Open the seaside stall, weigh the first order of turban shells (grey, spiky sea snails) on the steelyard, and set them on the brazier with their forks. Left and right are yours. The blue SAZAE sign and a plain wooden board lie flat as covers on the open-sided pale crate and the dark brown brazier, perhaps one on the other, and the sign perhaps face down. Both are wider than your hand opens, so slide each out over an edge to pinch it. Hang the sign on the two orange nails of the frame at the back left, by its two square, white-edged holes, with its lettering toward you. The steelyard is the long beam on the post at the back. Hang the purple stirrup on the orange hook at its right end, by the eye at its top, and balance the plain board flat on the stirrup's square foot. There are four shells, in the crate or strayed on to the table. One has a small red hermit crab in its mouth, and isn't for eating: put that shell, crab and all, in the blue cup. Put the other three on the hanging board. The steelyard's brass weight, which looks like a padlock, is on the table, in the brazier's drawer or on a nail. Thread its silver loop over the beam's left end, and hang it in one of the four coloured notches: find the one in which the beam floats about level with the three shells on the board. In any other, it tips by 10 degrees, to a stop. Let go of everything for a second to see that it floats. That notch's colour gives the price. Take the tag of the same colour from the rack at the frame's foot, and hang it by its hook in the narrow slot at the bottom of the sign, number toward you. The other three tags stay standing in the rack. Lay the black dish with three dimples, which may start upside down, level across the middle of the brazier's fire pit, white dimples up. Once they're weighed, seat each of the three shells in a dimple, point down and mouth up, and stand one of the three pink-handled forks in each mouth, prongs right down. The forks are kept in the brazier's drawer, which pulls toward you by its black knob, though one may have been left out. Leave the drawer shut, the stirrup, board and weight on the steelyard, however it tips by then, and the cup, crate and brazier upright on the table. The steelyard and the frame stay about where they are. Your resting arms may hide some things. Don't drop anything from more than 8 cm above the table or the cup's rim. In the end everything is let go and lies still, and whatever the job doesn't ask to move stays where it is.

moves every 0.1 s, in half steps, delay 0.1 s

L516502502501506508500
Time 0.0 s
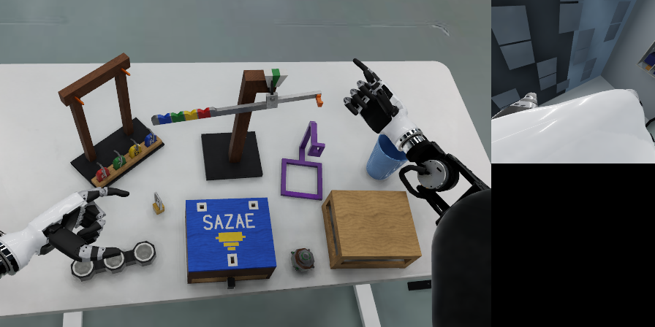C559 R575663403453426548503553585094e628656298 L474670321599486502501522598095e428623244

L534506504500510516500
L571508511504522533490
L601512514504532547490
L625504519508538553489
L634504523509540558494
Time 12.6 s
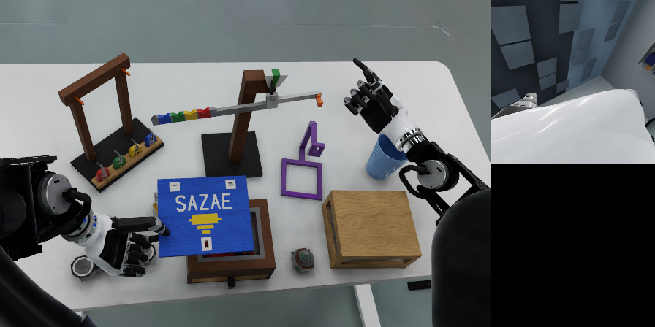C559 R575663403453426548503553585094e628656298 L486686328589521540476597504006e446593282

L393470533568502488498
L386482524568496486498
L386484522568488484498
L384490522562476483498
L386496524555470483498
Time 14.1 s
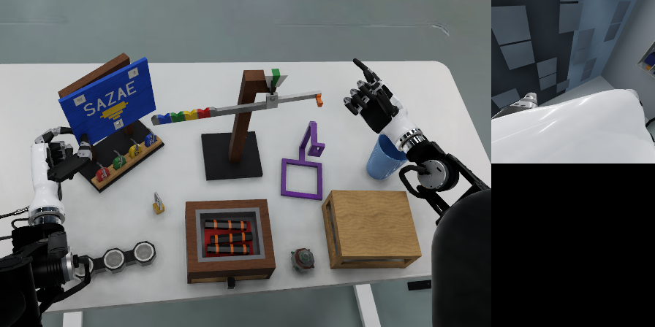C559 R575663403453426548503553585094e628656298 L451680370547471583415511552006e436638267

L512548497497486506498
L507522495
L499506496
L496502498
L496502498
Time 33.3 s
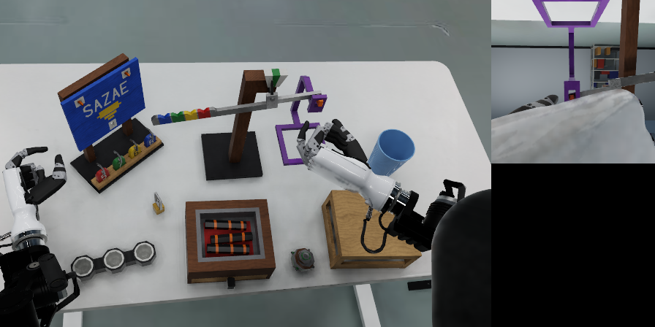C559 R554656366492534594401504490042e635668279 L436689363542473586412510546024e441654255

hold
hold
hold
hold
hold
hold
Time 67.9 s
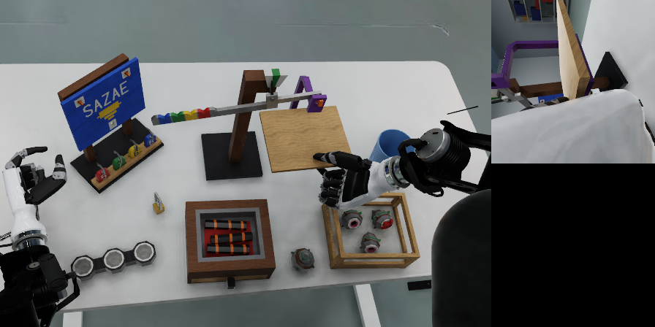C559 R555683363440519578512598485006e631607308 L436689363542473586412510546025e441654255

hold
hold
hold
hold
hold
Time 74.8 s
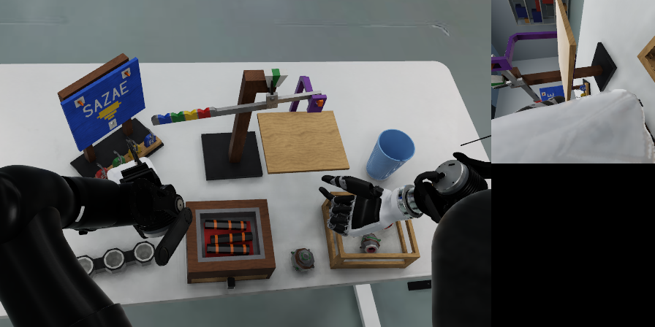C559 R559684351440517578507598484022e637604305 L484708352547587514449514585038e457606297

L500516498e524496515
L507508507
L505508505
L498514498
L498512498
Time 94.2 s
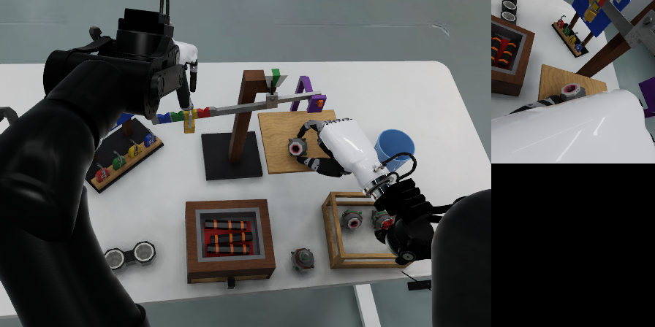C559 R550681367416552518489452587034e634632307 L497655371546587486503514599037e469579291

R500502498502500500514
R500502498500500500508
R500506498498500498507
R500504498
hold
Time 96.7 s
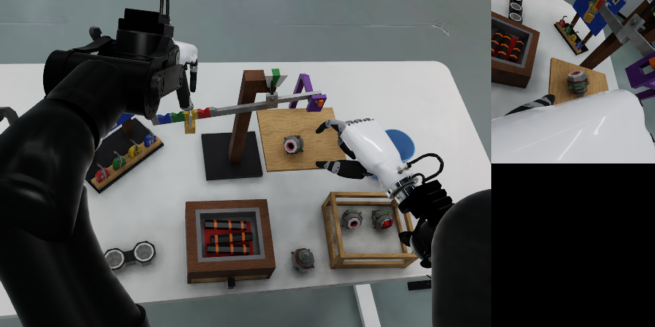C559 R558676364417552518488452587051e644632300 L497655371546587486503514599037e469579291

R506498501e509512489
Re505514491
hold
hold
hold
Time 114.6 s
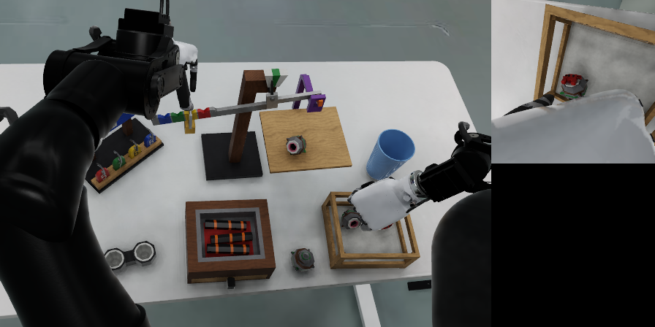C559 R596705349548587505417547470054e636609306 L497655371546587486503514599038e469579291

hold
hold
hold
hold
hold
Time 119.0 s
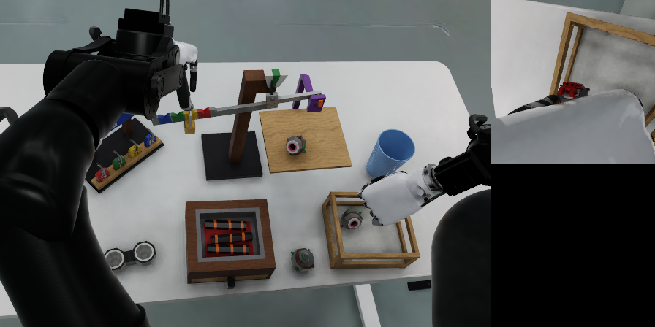C559 R599699349548588506417547469040e628597306 L497655371546587486503514599038e469579291

hold
hold
hold
hold
hold
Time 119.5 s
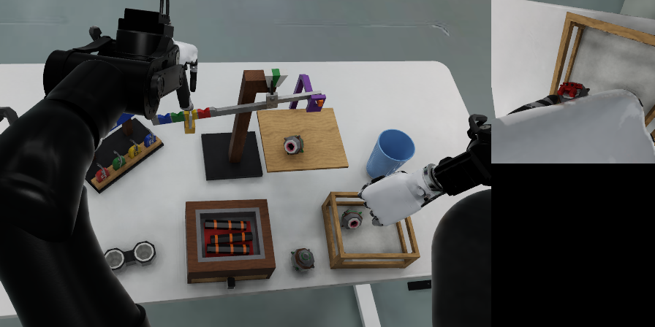C559 R599699349548588506417547469040e628596306 L497655371546587486503514599038e469579291

hold
hold
hold
hold
hold
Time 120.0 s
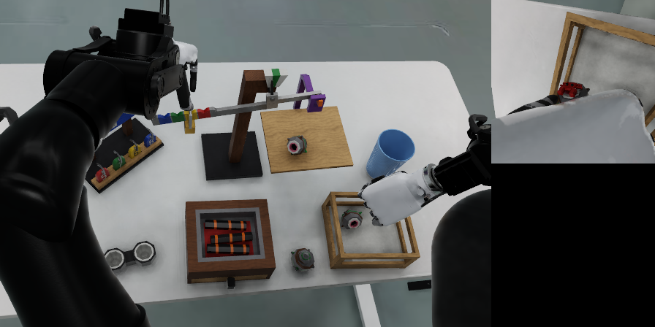C559 R599699349548588506417547469040e628596306 L497655371546587486503514599038e469579291

hold
hold
hold
hold
R499488508499510506490
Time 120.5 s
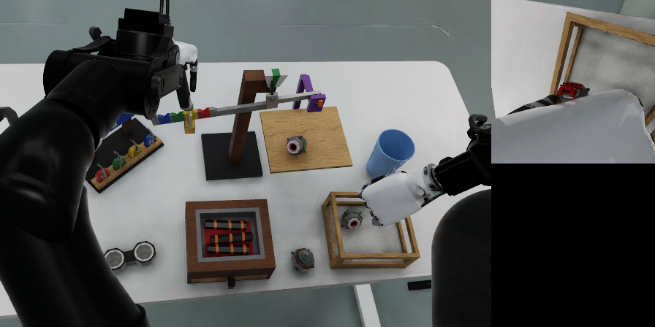C559 R599699349548588506417547469039e629596306 L497655371546587486503514599038e469579291

R500478514499518510490
R502450531497540522490
R501430542494558532490
R509434560494570534490
R513448562492574531490
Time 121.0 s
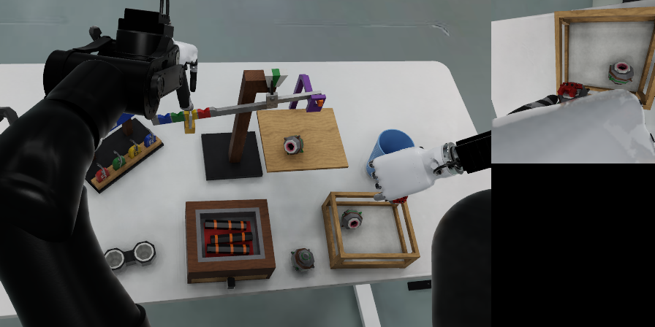C559 R599687357526596486404527504039e634596303 L497655371546587486503514599038e469579291

R516472564489576527490
R518488567487576525490
R520498567487576523490
R520500569485576522490
R516502564485574520490
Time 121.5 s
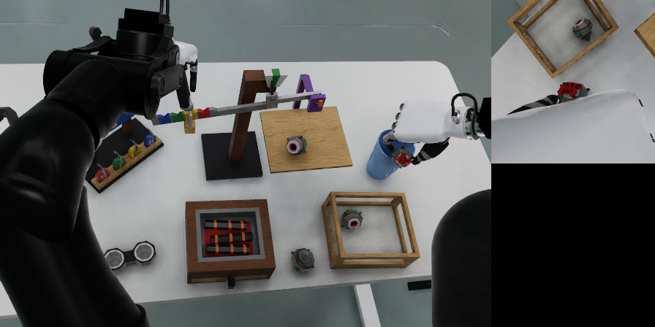C559 R604683371491595471421511560039e637599303 L497655371546587486503514599038e469579291

R515504562488568519490
R509504543492548515490
R505502527495530509490
R499502510496514503490
R497500506
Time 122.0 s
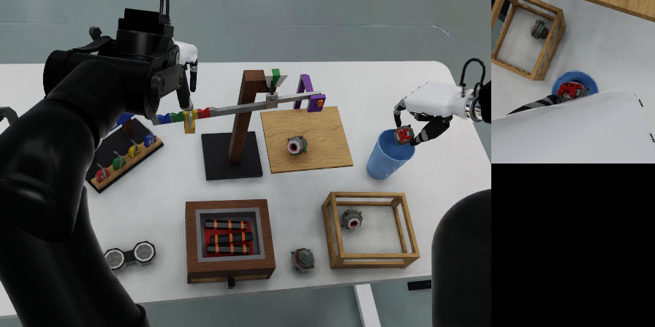C559 R607684382465590473455509589039e636604305 L497655371546587486503514599038e469579291

R496500501
R496500500
R494502499
R496502500
hold
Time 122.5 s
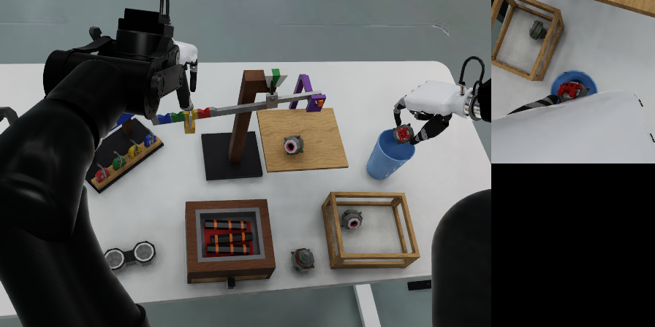C559 R607684382465590473455509589039e635604305 L497655371546587486503514599038e469579291

hold
hold
hold
hold
hold
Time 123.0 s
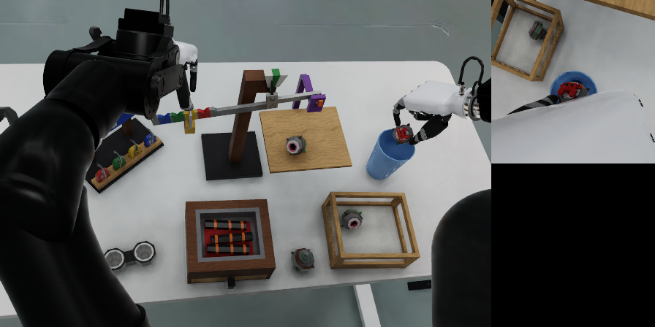C559 R607684382465590473455509589039e635604305 L497655371546587486503514599038e469579291

hold
hold
hold
hold
hold
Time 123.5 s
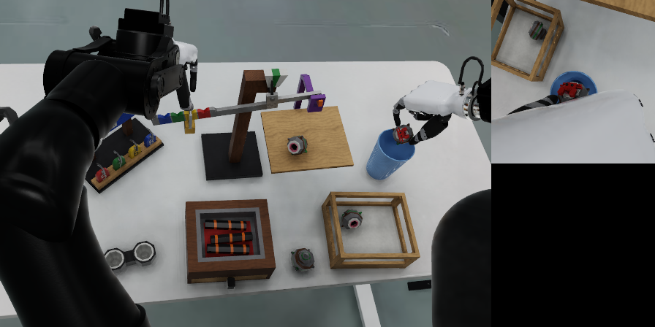C559 R607684382465590473455509589039e635604305 L497655371546587486503514599038e469579291

hold
hold
hold
hold
hold
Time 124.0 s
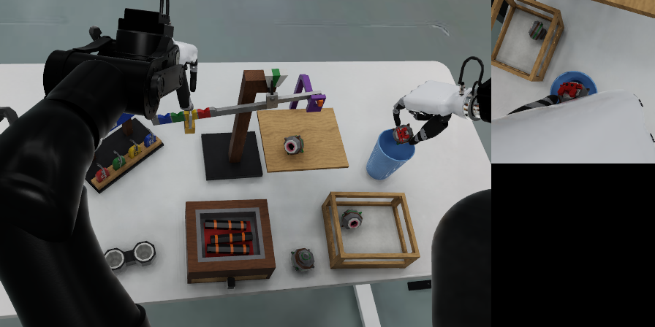C559 R607684382465590473455509589039e635604305 L497655371546587486503514599038e469579291

hold
hold
hold
hold
hold
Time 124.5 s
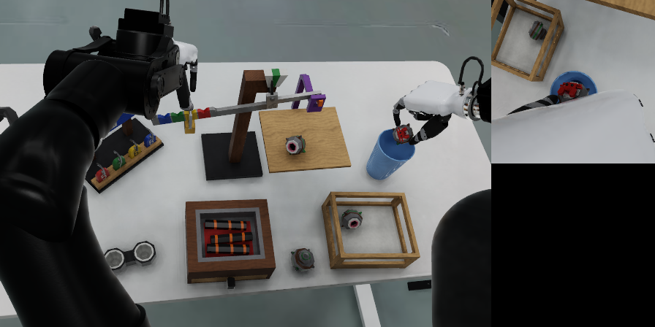C559 R607684382465590473455509589039e635604306 L497655371546587486503514599039e469579291

R500518500503504490490
R500538498509508479490
R495546493504502482490
R495542495501498494490
R502524500
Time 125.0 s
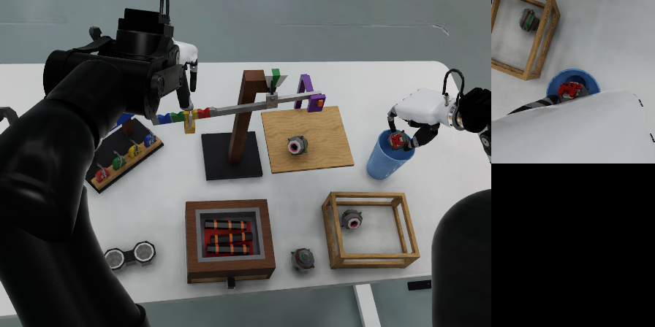C559 R606690382473594477459510591039e634604306 L497655371546587486503514599039e469579291

R504510499
R502500502500500498526
R502500502500500498526
R502500500500500498521
R502500500500500500505
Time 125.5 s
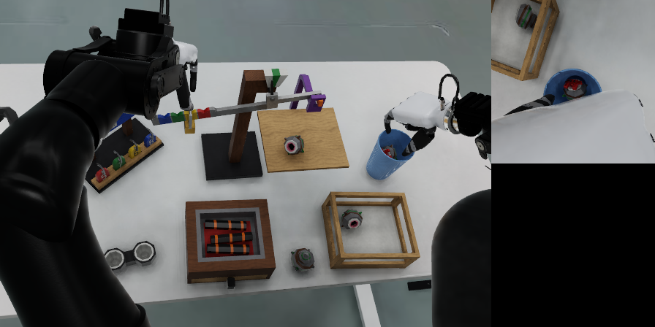C559 R606693382474594477459510591053e633606307 L497655371546587486503514599039e469579291

hold
hold
hold
R506486503
R509472505
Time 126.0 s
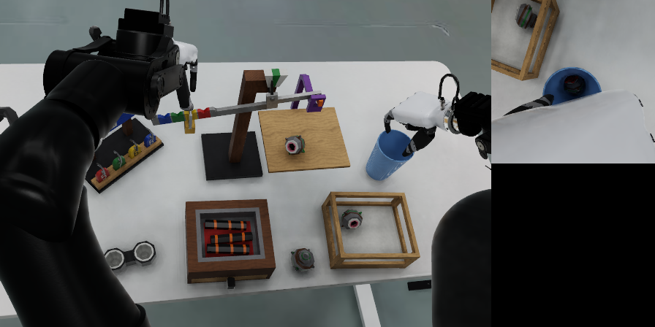C559 R607692382474594477458511590054e633606307 L497655371546587486503514599039e469579291

R515456510
R517448510
R513458510
R509470507
R506488503
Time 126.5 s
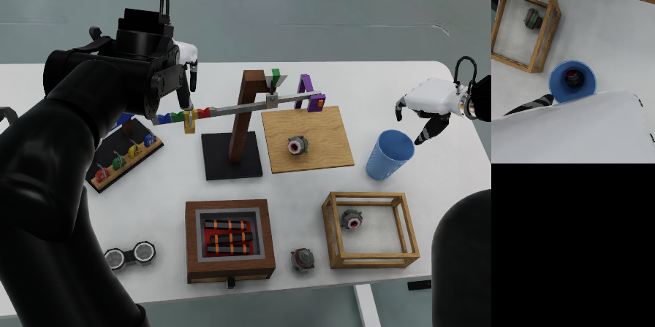C559 R609683384473594477459511590054e634602305 L497655371546587486503514599039e469579291

R504494502
hold
hold
hold
hold
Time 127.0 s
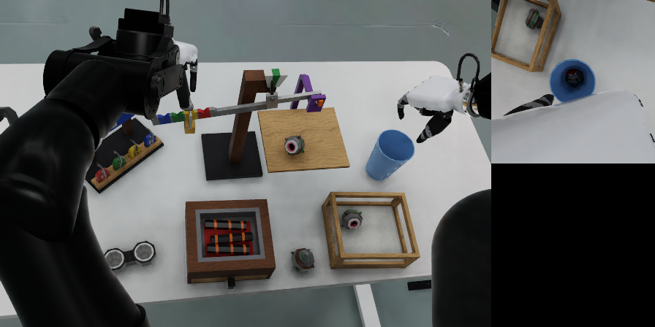C559 R610682384473594477459510590054e634601305 L497655371546587486503514599039e469579291

hold
hold
hold
hold
hold
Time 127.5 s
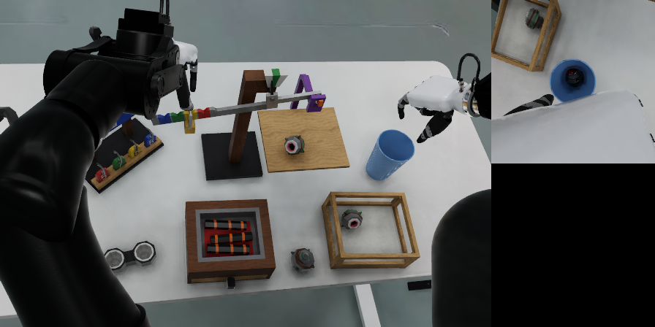C559 R610682384473594477459510590054e634601305 L497655371546587486503514599039e469579291

hold
hold
hold
hold
hold
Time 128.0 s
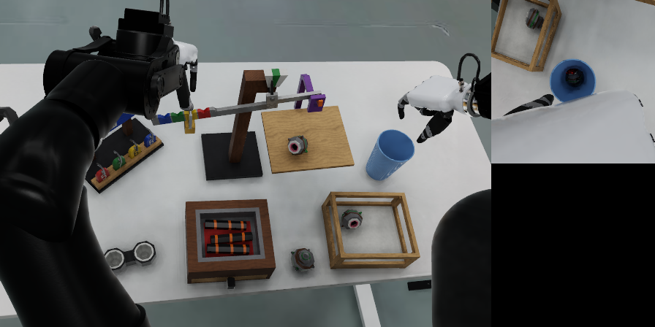C559 R610682384473594477459510590054e634601305 L497655371546587486503514599039e469579291

hold
hold
hold
hold
hold
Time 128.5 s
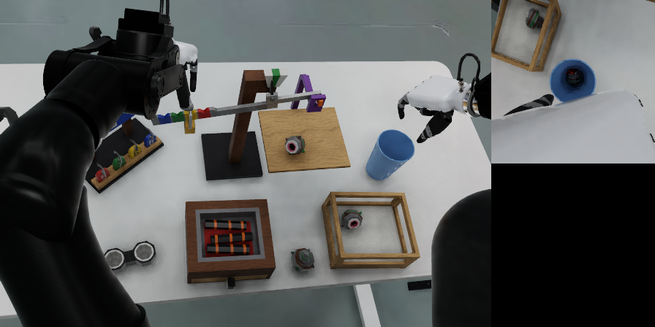C559 R610682384473594477459510590054e634601305 L497655371546587486503514599039e469579291

hold
hold
hold
hold
hold
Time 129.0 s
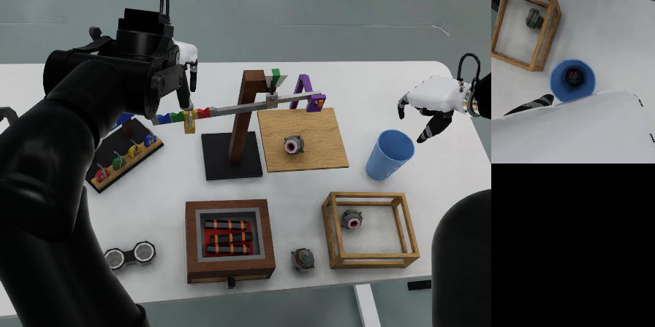C559 R610682384473594477459510590054e634601305 L497655371546587486503514599039e469579291

hold
hold
hold
hold
hold
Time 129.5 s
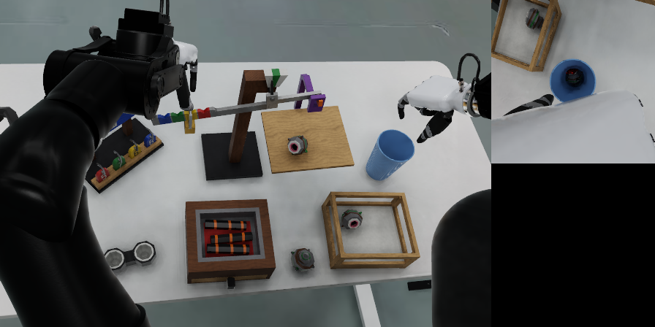C559 R610682384473594477459510590054e634601305 L497655371546587486503514599039e469579291

hold
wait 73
L513498492496502503500
L524494483493506507500
L554486466484516514506
L577484451477522519506
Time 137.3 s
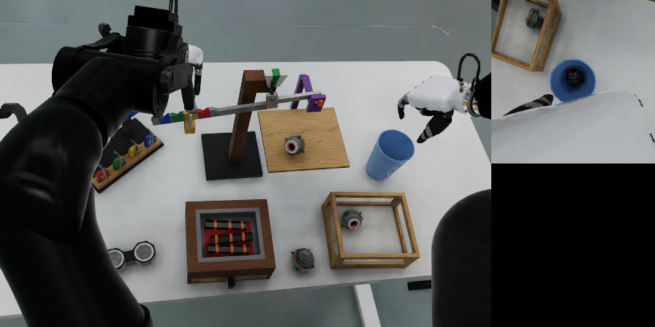C559 R610682384474594477459510590055e634601305 L500655368543588480505519598039e471578291

L591498445484528518507
L588518440490532515506
L578552437499536508505
L574572441508538501500
L569584434510538497505
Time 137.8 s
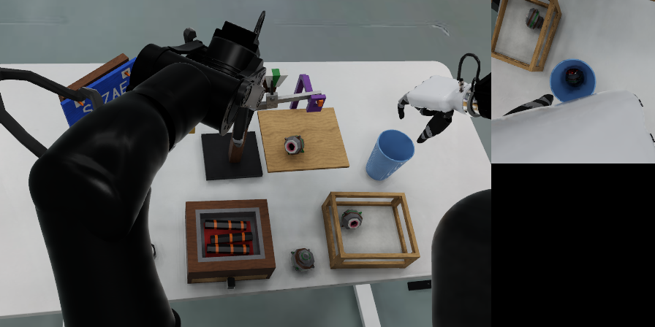C559 R610682384474594477459510590055e634601305 L520660355525590465527528592044e481575292

L569588434511538495500e494526519
L565592433509538495505e499538528
L561594433509536495500
L565594433511538495500
L569594430509540495500
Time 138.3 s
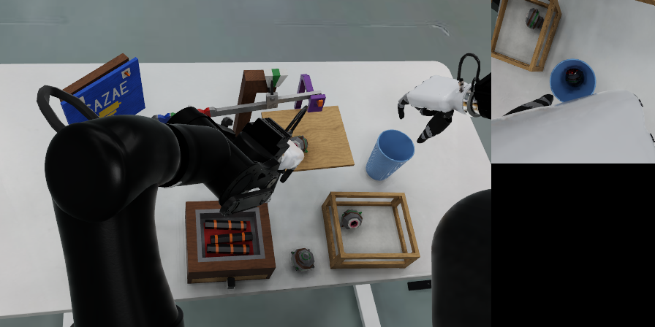C559 R610682384474594477459510590055e634601305 L538682339517594471561513578048e484584298

L562600435507530493506
L557606443505522491506
L548608452501510488508e509610539
L543606463500498484506e494624532
L523582475496492485505
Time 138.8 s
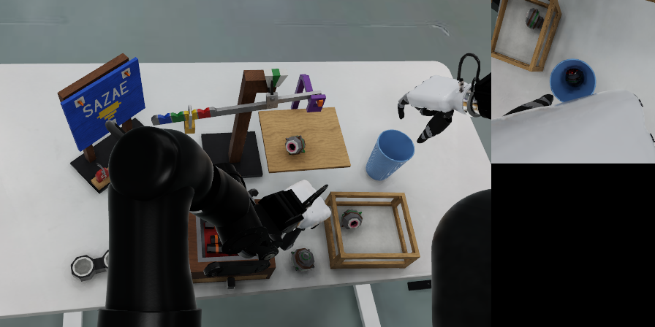C559 R610682384474594477459510590055e634601305 L552706330523595477573499569054e490601306

L515556478495496491500
L509526491
L503512494e488520501
Le486512500
L494504501
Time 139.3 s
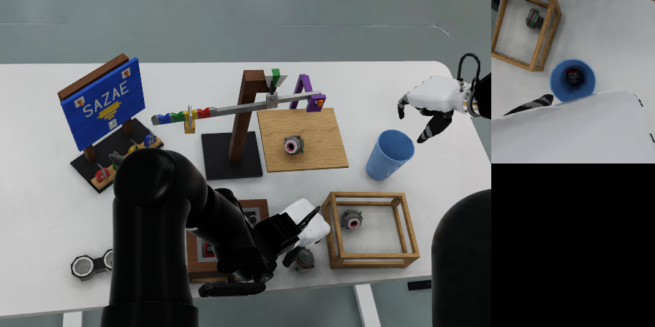C559 R610682384474594477459510590055e634601305 L555712327527593475572498569055e489612308

L496502501
hold
hold
hold
hold
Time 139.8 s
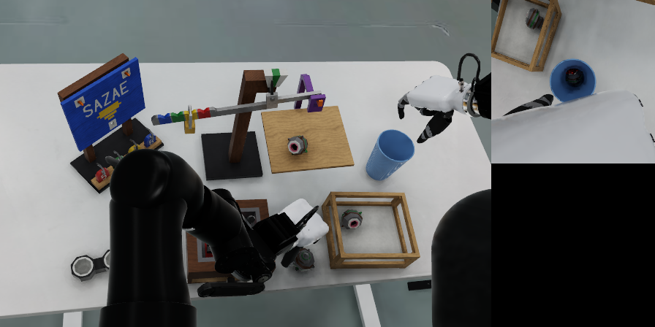C559 R610682384474594477459510590055e634601305 L554713327527593475572498570055e488613308

hold
hold
hold
hold
hold
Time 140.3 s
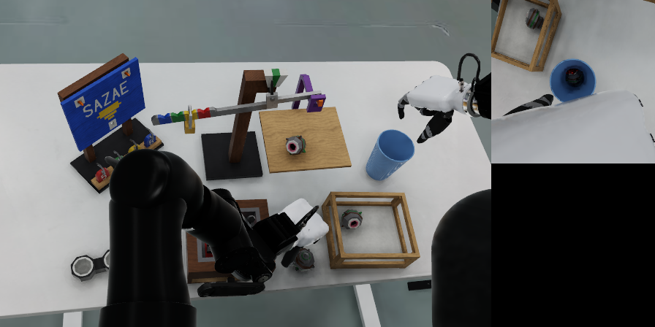C559 R610682384474594477459510590055e634601305 L554713327527593475572498570055e488613308

hold
hold
hold
hold
hold
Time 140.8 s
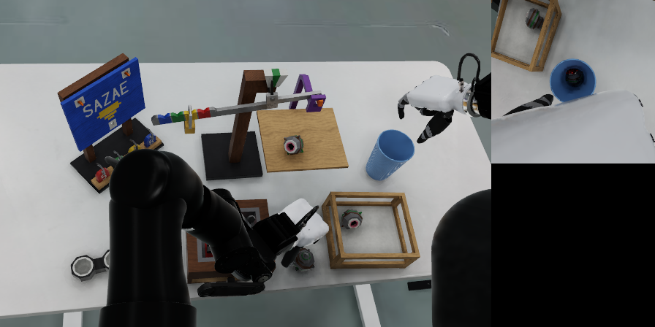C559 R610682384474594477459510590055e634601305 L554713327527593475572498570055e488613308

hold
hold
L502508498
L504516497
L505516493
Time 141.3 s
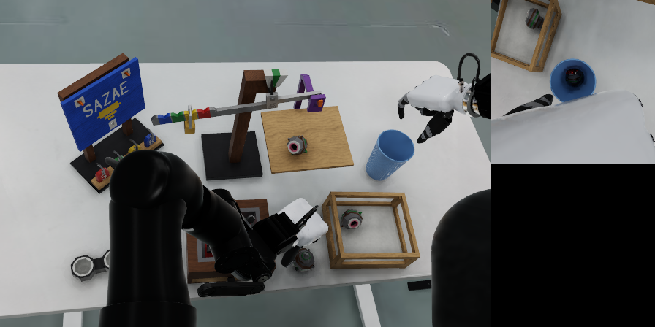C559 R610682384474594477459510590055e634601305 L554713327527593475571498570055e488614308

L505516491e488528499
L507516493e484532498
L499520494
L499512496
L503510494
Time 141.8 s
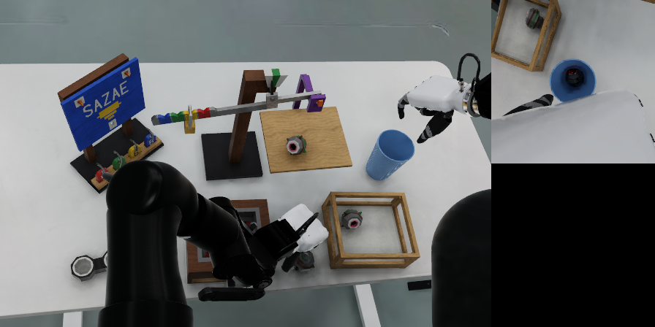C559 R610682384474594477459510590055e634601305 L555717326527593475571498570055e487619308

L505510495
L505512493e488526497
L507512493e484530496
L497514496
L496506498
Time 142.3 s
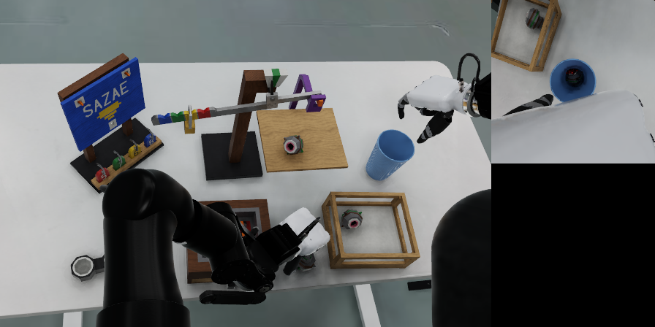C559 R610682384474594477459510590055e634601305 L556720325527593475572498570055e485623307

hold
hold
hold
L502500498500500500460
L502500498500500500460
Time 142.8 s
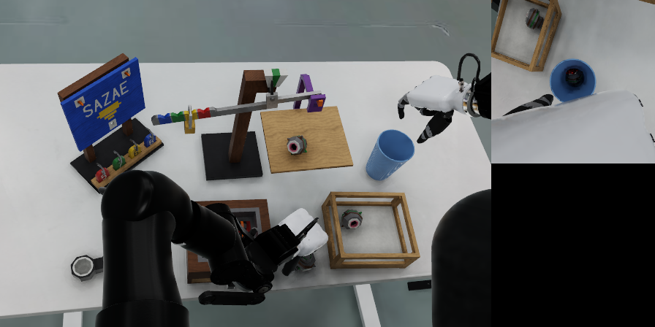C559 R610682384474594477459510590055e634601305 L556720325527593475571498570050e485624307

L502500498500500500460
L502500498500500500460
L502500498500500500460
L500484498
L500470500
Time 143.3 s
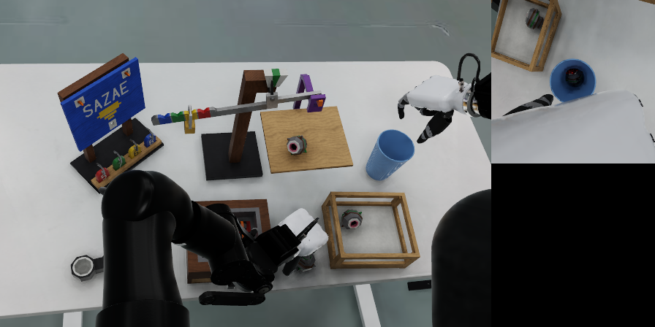C559 R610682384474594477459510590055e634601305 L556719325527593475571498570045e485623307

L499450506
L497438508
L497448508e474472497
L495466509e476486497
L491490507
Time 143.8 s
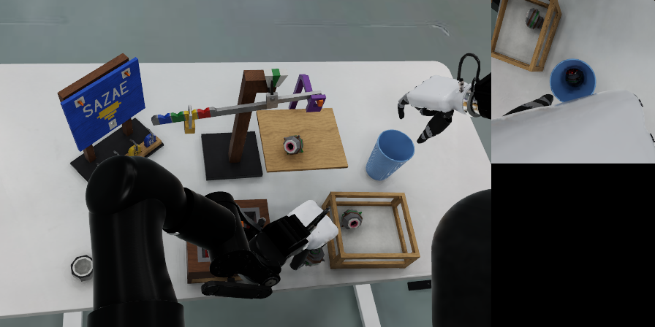C559 R610682384474594477459510590055e634601305 L557708324527593475572498570045e482616307

L494498503
L498498504
L498498504
L498498504
L498498504
